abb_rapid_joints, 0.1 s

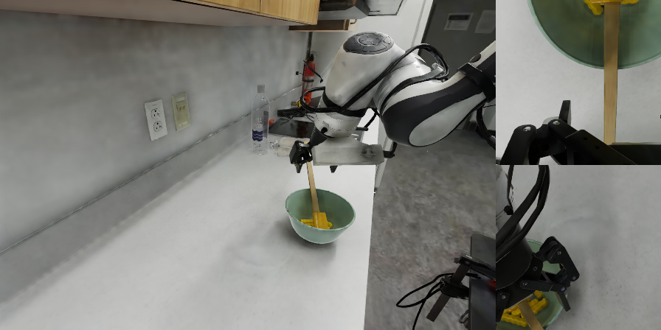R joints -12 10 15 -131 -46 150 88, 585 -14 141, 28 -31 -91, 74 67 0, 87. Camera 362 540 456, 56 -68 -47, -77 -64 1
MoveAbsJ [-12.4,9.8,14.5,-130.9,-46.2,150.0,88.4], vmax, fine, tool0;
g_MoveTo 87.0;

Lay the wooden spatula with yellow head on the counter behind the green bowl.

MoveAbsJ [-11.8,10.2,14.1,-130.0,-47.4,149.1,89.9], vmax, fine, tool0;
